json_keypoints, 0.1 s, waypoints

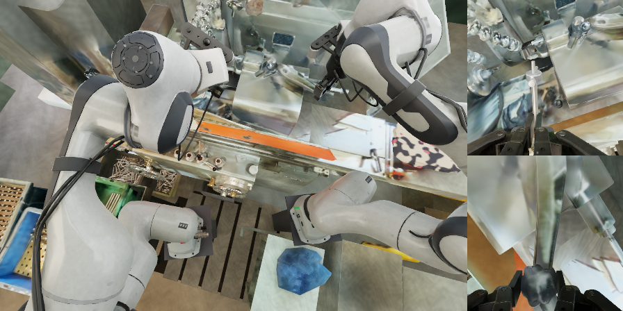R 358 -285 461, 1 2 -100, 59 -81 -1, 44. L 355 93 570, 54 -19 -82, -59 -78 -20, 5. Camera -44 52 1059, 33 -2 -94, -10 -99 -2
{"right": {"points": [357.5, -287.4, 580.5, 339.6, -259.1, 461.0, 377.2, -310.7, 460.2]}, "left": {"points": [291.1, 115.9, 668.6, 347.9, 83.5, 567.2, 362.8, 103.4, 572.3]}}

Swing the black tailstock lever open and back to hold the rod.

{"right": {"points": [359.8, -294.7, 577.4, 352.1, -284.4, 457.5, 366.2, -303.5, 457.3]}, "left": {"points": [345.4, 143.7, 651.1, 406.0, 97.1, 558.1, 411.1, 116.3, 554.0]}}
